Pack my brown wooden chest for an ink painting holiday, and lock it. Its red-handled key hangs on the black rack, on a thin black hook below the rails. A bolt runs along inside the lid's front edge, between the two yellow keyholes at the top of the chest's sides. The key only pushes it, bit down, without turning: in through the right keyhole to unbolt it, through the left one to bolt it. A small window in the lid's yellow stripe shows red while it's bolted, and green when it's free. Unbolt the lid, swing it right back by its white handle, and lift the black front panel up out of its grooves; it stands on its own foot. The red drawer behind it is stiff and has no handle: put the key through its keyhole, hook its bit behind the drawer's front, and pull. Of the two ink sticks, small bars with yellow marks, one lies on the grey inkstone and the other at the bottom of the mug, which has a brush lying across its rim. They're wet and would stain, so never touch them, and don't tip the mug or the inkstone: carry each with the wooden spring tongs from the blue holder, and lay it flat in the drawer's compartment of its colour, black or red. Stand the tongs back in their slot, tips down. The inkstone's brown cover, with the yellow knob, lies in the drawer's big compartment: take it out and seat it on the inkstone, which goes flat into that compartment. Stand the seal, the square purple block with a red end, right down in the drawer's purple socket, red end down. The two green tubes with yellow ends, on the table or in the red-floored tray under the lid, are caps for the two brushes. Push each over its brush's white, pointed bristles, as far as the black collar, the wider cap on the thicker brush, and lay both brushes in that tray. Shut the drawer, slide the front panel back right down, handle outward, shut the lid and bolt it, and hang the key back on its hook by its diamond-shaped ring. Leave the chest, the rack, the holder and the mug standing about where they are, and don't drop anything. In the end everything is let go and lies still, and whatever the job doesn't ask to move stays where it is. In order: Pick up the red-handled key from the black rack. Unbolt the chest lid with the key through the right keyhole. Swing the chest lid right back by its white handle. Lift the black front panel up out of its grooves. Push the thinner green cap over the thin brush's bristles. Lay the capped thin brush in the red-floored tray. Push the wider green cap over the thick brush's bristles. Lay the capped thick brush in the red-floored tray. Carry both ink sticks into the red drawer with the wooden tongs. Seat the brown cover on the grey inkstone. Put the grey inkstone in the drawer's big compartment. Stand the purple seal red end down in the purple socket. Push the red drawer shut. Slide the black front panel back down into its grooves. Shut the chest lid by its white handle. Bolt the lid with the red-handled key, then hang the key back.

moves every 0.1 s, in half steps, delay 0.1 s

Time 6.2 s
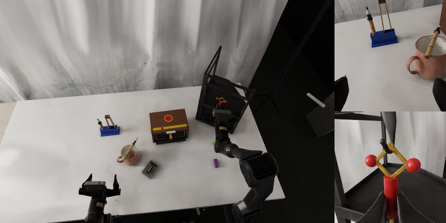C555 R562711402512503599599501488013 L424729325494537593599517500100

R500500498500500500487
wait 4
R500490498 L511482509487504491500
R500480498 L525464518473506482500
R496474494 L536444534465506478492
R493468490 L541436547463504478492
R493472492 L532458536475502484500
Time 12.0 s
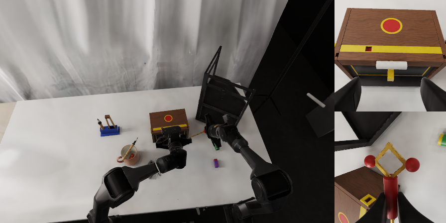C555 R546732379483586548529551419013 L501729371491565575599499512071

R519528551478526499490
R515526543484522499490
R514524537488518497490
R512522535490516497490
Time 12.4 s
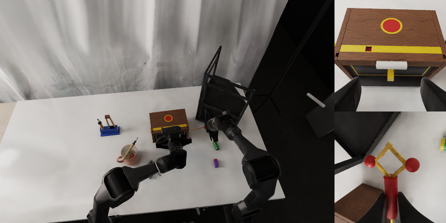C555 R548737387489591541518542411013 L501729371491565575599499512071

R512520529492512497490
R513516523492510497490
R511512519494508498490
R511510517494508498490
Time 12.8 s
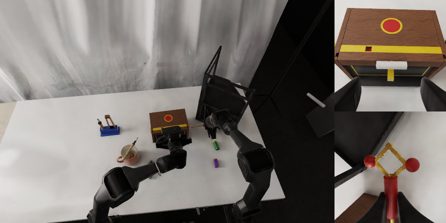C555 R548740391492592538514538409013 L501729371491565575599499512071

R511510517494508498490
R511510517496508498490
R511508515496508498490
R511506511496506498490
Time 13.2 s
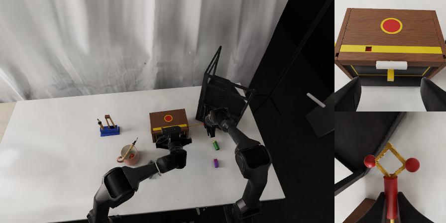C555 R548742393494593536511537408013 L501729371491565575599499512071

R510502507
R510500503
R510500501
R510500501
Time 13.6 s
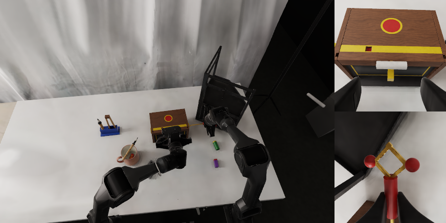C555 R548742394494593535510536407013 L501729371491565575599499512071

R508500501
R506500500
R504500500
hold
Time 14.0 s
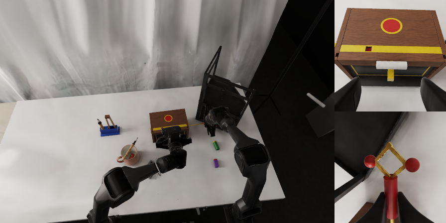C555 R549742394495594535510535407013 L501729371491565575599499512071

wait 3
R496500500
R492498497502498500490
R490498497
R488496497
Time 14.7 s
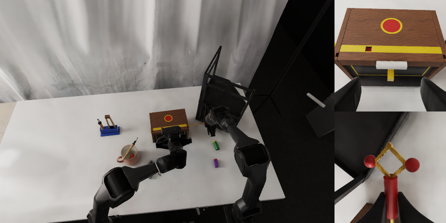C555 R550742394496594535509535407013 L501729371491565575599499512071

R484498497
R480498497
R478498497
R476498496
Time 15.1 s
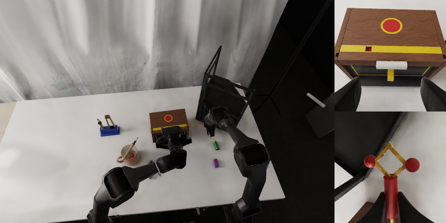C555 R548742394496594535510535407013 L501729371491565575599499512071

R476498496
R474498498
R476498498
R476500496
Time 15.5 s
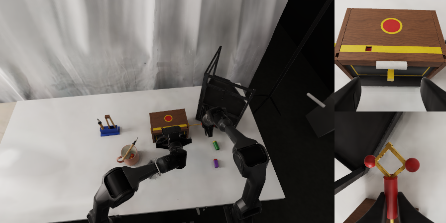C555 R546742394496593536509536407013 L501729371491565575599499512071

R474500496
R472500496
R472500496
R474500496
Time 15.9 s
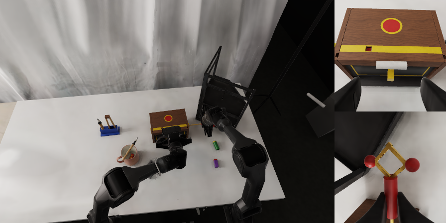C555 R545742393497593536509536407013 L501729371491565575599499512071

R476500496
R478500497
R478500497
R482500499
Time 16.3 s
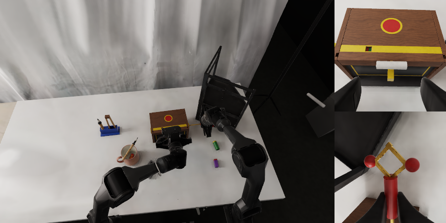C555 R544742393497593535509536407013 L501729371491565575599499512071

R488500499
R492500499
R492500499
R492500499
R494500500
R494500500
R494500500
R508500503 L497516522
R522500503 L495532544
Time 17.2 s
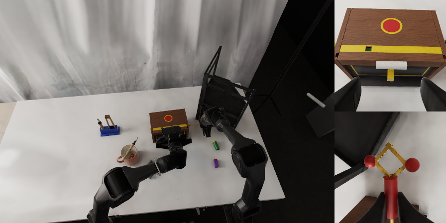C555 R544742393497593536510536407013 L501730372491565575599499512071

R532500504 L494546562
R540500503 L496548568500500500500
R542500503 L501530546
R544500501500506500490 L505514522
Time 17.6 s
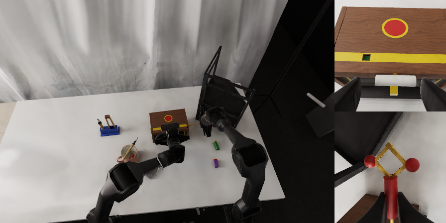C555 R544742394493593536513536408013 L499738381489565575599501514071

R546498501500508500490 L506500506
R546498501500508498490 L506496502
R543494483498506498490 L508498503
R540494467498506498490 L508498501
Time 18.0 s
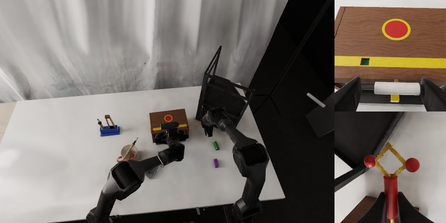C555 R546743394493593536512537408013 L499738382489565575599501514071

R539494458498506498490 L506498500
R537496462496504496490 L504498500
R537496462494504494490
R534496466494502494490
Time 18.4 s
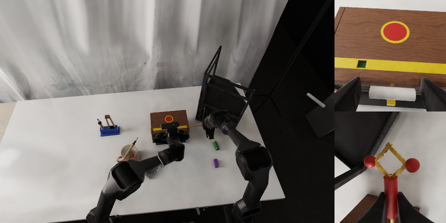C555 R547742391492592538509539408013 L500738382490565575599500513071

R534494464494502494490
R535496462494500494490
R535498458493498492490
R535502456491498491490
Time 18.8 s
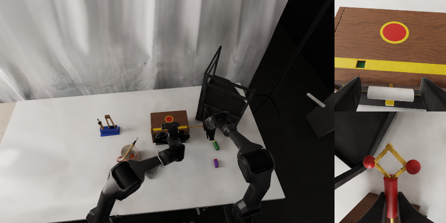C555 R547741389491591541507542409013 L500738382490565575599500513070

R535504454489498491490
R535506458489498489490
R535508462489498489490 L496500502
R534508464487498489490 L496500504
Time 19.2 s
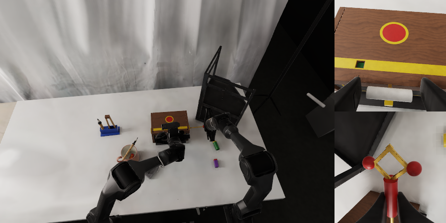C555 R547740388491590542506543410013 L500738382491565575599500512070

R536508466487496489490 L496500502
R536510466487496489490 L496500502
R534510466487496489490 L496500502
R532510466487496489490 L496500502
R532510466487496489490 L496500502
R534510466487496489490 L496500502
R534510466487496489490
R534510466487496489490
R532510466487496489490
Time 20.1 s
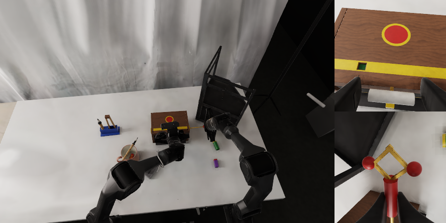C555 R549740385492592539510540409013 L499738383490565575599500514070

R525504484492502493490 L508502493
R516496505 L510502493
R509494511504506500490 L508500495
R503494508504504502490 L506500494
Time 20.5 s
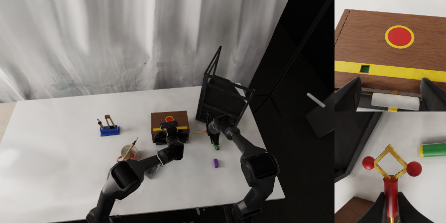C555 R551742382495594534512534407013 L499738383490565575599500514070

R501494508 L504502496
R499494508
R498496506
R496498504
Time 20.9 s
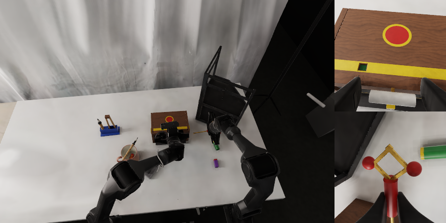C555 R552741382495594535511535407013 L499738382490565575599500513070

R496498504
R498498502
hold
L500500500500500500470
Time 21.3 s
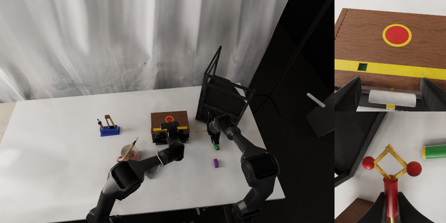C555 R552741383495593535510536407013 L499738382490565575599500513070

L500500500500500500470
L500500500500500500484
L498500500500500500495
L498500500500500500495
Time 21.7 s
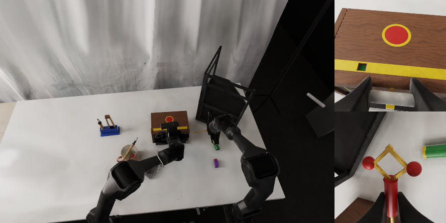C555 R552741383495593535510536407013 L499738382490565575599500513046

L498500500500500500495
L498500500500500500505
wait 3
R519514481498510502490 L498484502502500500500
R539526462496520506490 L498468504504500500500
R554538447493526508490 L498454506506500500500
R554546439491530509490 L495440512508500501500
R550546435491530509490 L495430516510500501500
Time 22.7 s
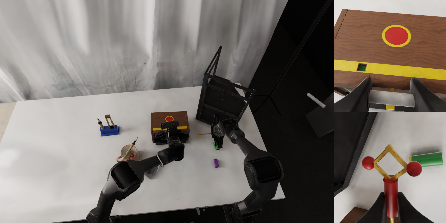C555 R559745376496594534499534406013 L499736383490564576599500513046

R546544435493528510490 L497426518510500501500
R544542433493530510490 L497426522510500501500
R543542431493530508490 L496428528510500501500
R541542430493530508490 L496430530510500501500
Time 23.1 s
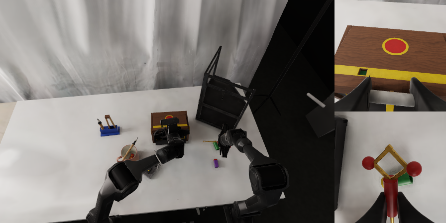C555 R567751366497595532483531407013 L499728385490562578599499513046

R537546428493530508490 L494430536512500501500
R535550428493528508490 L493430544512500503500
R524542443494522506490 L494442538510500503500
R514540465496514504490 L491444544510500503500
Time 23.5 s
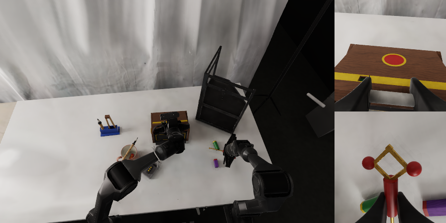C555 R572757355498595530468528409013 L499719389490558581599499513046

R505540482496506502490 L491448550510500503500
R501544490 L490446559510500503500
R499550488 L488448565510500503500
R499540486 L486454569510500503500
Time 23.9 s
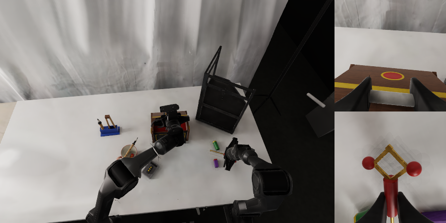C555 R573762355499595532466529411013 L499712397490554584599498513046

R499528486 L483460571510500503500
R497520486 L481468575510500505500
R497518484494500502490 L479472579510500505500
R497518484494500502490 L479480581508498505500
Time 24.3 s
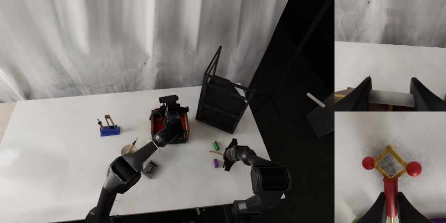C555 R573763355498595532465530411013 L499706407490549587599498512046

R499516484494500500490 L477488575508498505500
R499512488 L478494557506498504500
R499508492 L477500549
R498504496 L477502547504498504500
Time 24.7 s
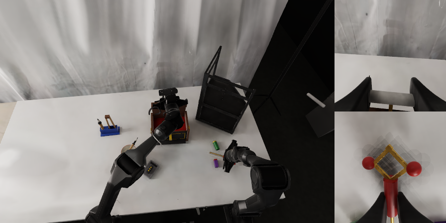C555 R573765353498595530464527411013 L498704415490546588599498512046

L475504546
L475504542
L476506533
L476506529502498504500
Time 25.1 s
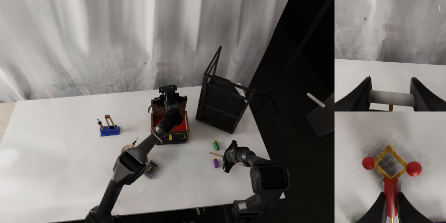C555 R573765353499595530464528411013 L498704420491544589599497511046

L474508528
L474508532
L474508534502496504500
L472508530502496504500
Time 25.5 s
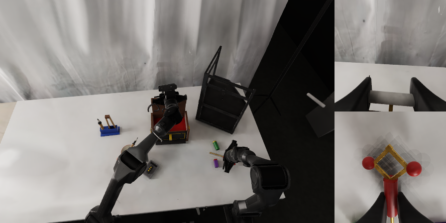C555 R573765353499595530464528411013 L498704423492543590599497511046

L473508522500496504500
L473508518498496504500
L473506516498494504500
L473506516498494504500
